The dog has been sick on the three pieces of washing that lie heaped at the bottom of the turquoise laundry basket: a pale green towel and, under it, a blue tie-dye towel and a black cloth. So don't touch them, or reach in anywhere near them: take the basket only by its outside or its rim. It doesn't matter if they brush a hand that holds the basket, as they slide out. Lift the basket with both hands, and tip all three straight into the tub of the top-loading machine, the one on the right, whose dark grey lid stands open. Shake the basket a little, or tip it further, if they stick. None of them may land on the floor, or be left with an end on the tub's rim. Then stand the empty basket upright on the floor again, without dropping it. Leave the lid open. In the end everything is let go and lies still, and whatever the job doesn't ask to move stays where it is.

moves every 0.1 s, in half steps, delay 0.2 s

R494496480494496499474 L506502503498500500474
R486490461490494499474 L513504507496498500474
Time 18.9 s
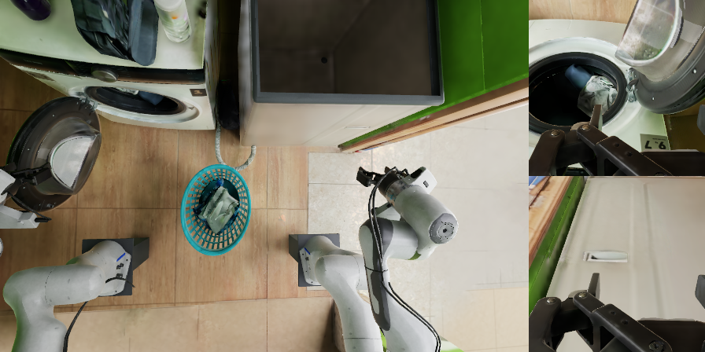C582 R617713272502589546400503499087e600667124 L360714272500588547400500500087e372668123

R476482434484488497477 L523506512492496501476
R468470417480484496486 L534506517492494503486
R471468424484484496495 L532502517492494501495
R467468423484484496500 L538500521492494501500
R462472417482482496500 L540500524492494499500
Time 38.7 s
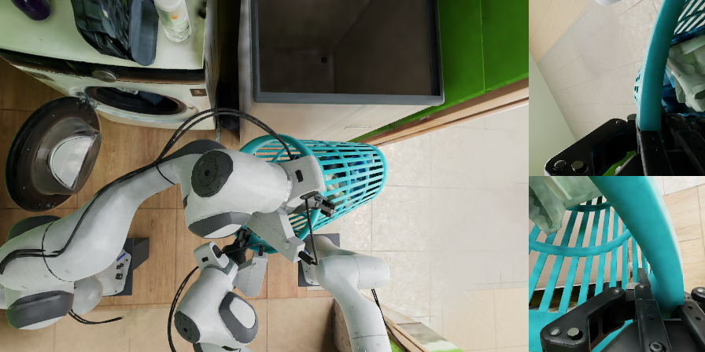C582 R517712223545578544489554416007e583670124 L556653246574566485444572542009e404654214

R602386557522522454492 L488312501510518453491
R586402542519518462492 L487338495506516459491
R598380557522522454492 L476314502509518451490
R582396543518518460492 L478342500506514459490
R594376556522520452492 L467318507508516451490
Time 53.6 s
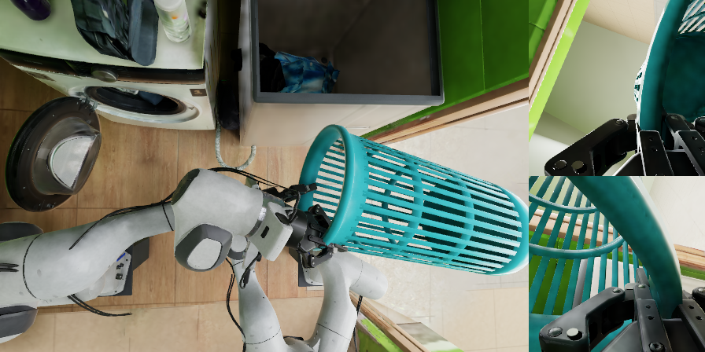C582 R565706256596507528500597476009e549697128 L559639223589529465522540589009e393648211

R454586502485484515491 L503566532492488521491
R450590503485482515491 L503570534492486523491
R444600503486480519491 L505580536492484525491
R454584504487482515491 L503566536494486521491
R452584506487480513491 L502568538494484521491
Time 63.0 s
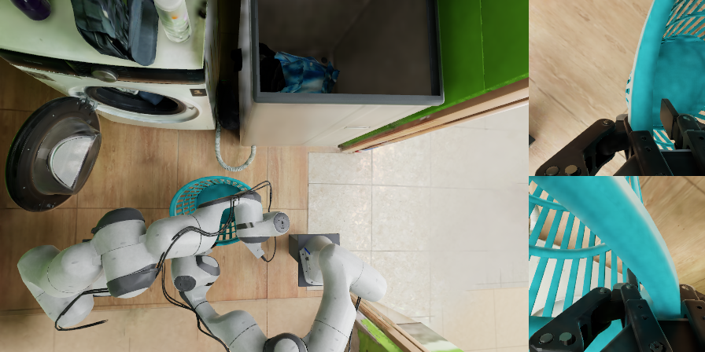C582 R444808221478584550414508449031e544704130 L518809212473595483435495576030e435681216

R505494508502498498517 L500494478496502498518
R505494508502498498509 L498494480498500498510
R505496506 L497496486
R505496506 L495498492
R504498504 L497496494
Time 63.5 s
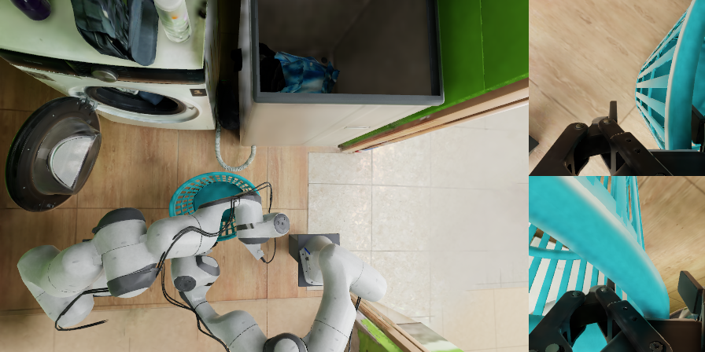C582 R443807221477583550415508449061e544704130 L518809210473595482436496577061e436681216

R504498502 L498496496
R504500502 L500494498
L500494500
L500496500
hold
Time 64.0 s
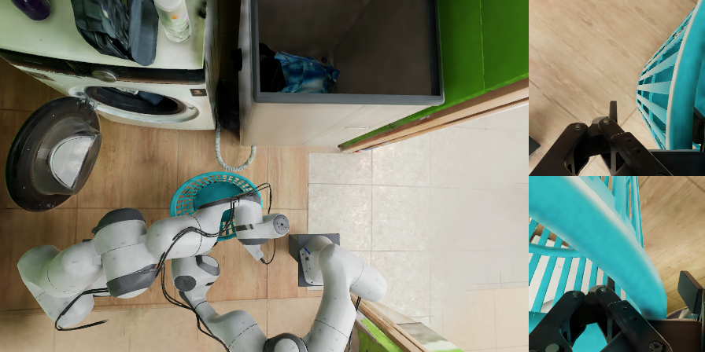C582 R444807221477583551415508448061e544704130 L518809209473595482436496577061e435681216

R504474500 L498474502
R504450500 L498450504
R504408498 L498408504
R507376493 L494374503
R513362491 L490356501
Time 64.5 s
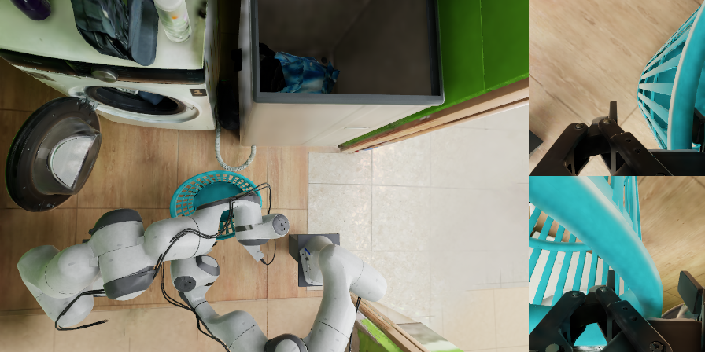C582 R443803222477582552415508448061e545703130 L519805209475595482435497576061e434678215

R519360490494502497500 L486352501
R521390492491502495500 L484382501
R524422494491502495500 L484414501498504504500
R522462496493502495500 L486454501496504504500
R522486498495500494500 L488482501497504506500
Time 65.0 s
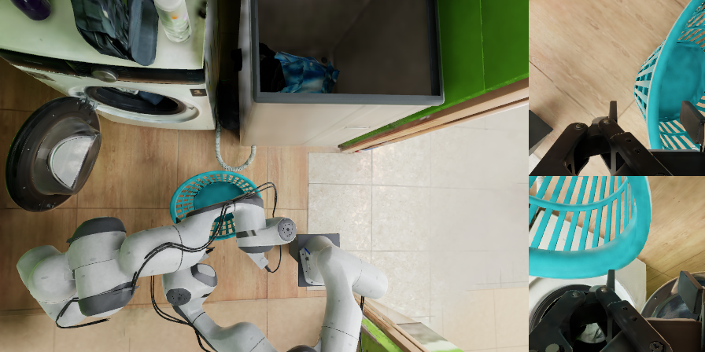C582 R441780222476581553415508448061e551695127 L519783209476595482434497575061e427669211

R520500498497500494500 L490498503497504506500
R518504500 L492502501496504504500
R516502499 L494500503496504504500
R514502499 L496500502496504504500
R512500499
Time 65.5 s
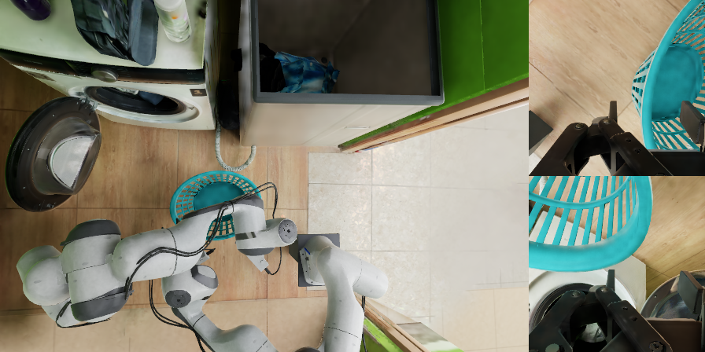C582 R442775221476582551415508448061e553691127 L518777209475595483434496575061e425666210

R508498497
R504498498 L506500501
L508500501
L510502501
L508502501
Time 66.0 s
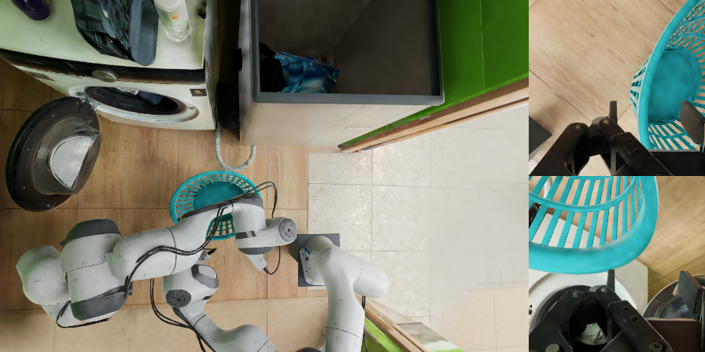C582 R444775221478583551415509448061e553690128 L517777209473595482436496576061e425666210

L506502501
hold
hold
hold
hold
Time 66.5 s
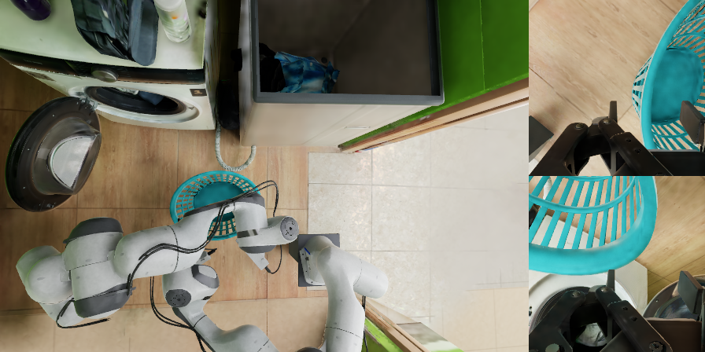C582 R444775221478584550415509448061e553689128 L518777209473594481435497576061e426667211

hold
hold
hold
hold
hold
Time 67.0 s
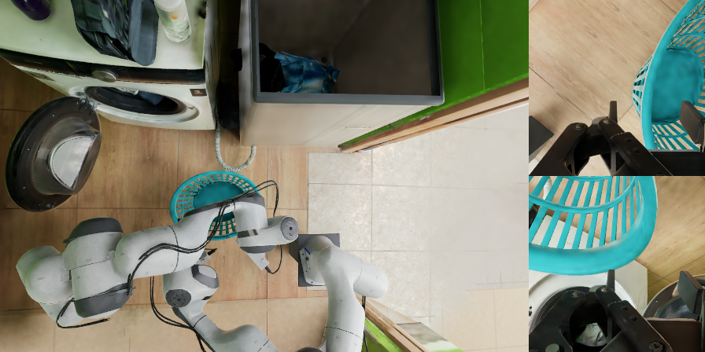C582 R444775221478584550415509448061e553689128 L518777209473594481435497576061e426667211

hold
hold
hold
hold
hold
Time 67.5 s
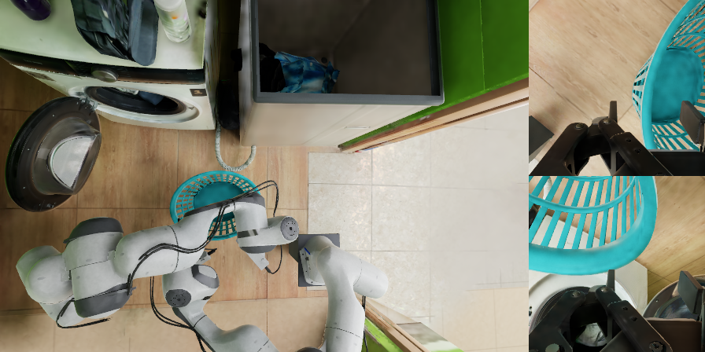C582 R444775221478584550415509448061e553689128 L518777209473594481436497576061e426667211

hold
hold
hold
hold
hold
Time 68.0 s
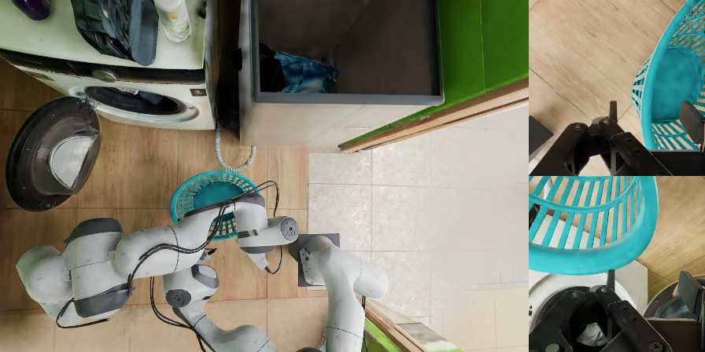C582 R444775221478584550415509448061e553690128 L518777209473594481436497577061e426667211

done
